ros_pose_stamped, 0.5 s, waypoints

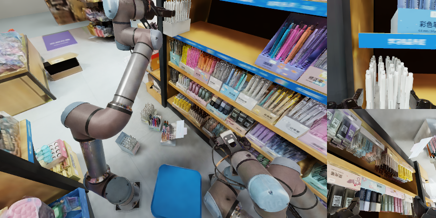R 150 -230 423, 86 -12 -50, 11 99 -5, 88. L 670 -28 800, 54 -82 -21, -84 -55 0, 74. Camera -129 68 966, 65 -4 -76, -9 -100 -3
right_pose: {position: {x: 0.1505, y: -0.2298, z: 0.4227}, orientation: {x: 0.037, y: 0.864, z: -0.049, w: 0.499}}
right_gripper: {position: 0.0876}
left_pose: {position: {x: 0.6697, y: -0.0285, z: 0.8000}, orientation: {x: 0.684, y: -0.369, z: 0.553, w: 0.300}}
left_gripper: {position: 0.0743}

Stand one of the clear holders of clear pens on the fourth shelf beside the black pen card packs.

left_pose: {position: {x: 0.6588, y: -0.0119, z: 0.8005}, orientation: {x: 0.679, y: -0.367, z: 0.558, w: 0.306}}
left_gripper: {position: 0.0365}
